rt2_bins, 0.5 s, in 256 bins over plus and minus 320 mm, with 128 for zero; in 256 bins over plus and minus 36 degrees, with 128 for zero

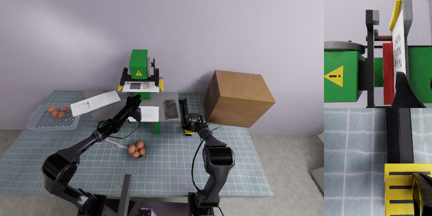R 430 -289 71, 53 1 -85, 1 -100 0, 0. L 473 53 304, 87 -50 0, 0 1 -100, 32. Camera -69 -65 893, 63 -2 -78, 0 -100 3

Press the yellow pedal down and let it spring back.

0 128 128 138 128 126 128 255 128 128 128 128 128 128 172
